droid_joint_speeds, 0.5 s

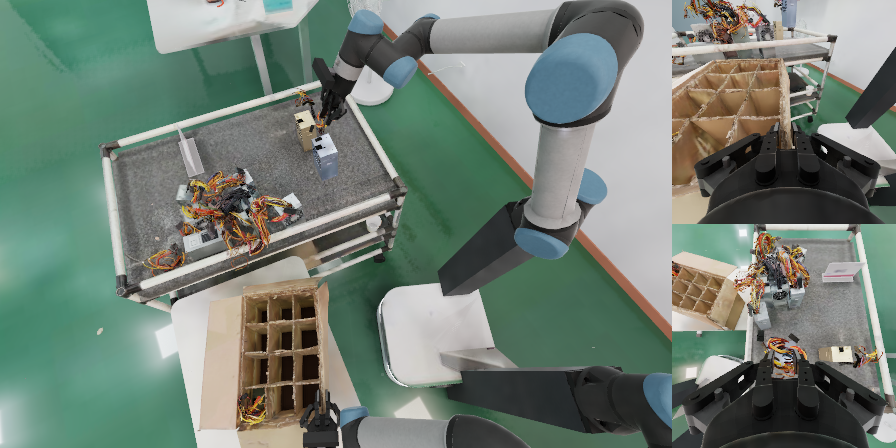R joints -226 -63 90 -128 -69 -60, 637 -585 407, 38 11 -92, 28 -96 0, 28. L joints -178 -17 72 -138 -147 98, 716 195 64, -5 -84 -54, -100 5 0, 17. Camera 669 127 1159, -4 -42 -91, -100 9 0

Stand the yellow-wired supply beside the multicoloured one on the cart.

[-0.07, 0.34, -0.14, -0.17, 0.01, -0.07, 1.00, 0.00, 0.00, 0.00, 0.00, 0.00, 0.00, 1.00]
